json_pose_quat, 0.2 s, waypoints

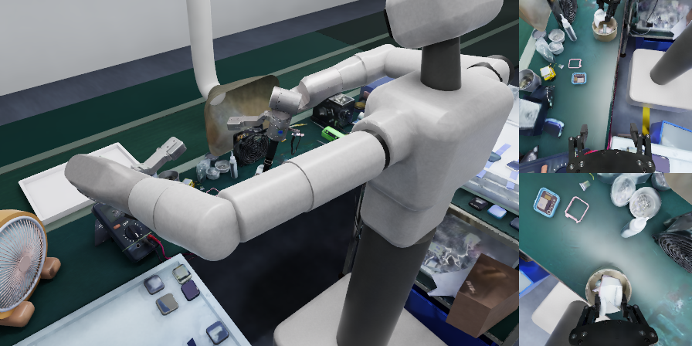R 413 90 79, 16 14 -98, 64 -77 0, 33. L 356 430 151, 11 -61 -79, -99 -16 -1, 70. Camera -321 717 847, 60 -49 -63, -63 -77 0
{"right": {"position": [0.413, 0.090, 0.079], "rotation": [0.037, -0.935, -0.337, -0.100], "gripper": 0.033}, "left": {"position": [0.356, 0.430, 0.151], "rotation": [0.208, 0.720, -0.612, 0.253], "gripper": 0.070}}

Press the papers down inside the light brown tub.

{"right": {"position": [0.412, 0.087, 0.072], "rotation": [0.032, -0.950, -0.292, -0.102], "gripper": 0.022}, "left": {"rotation": [0.208, 0.719, -0.613, 0.252]}}
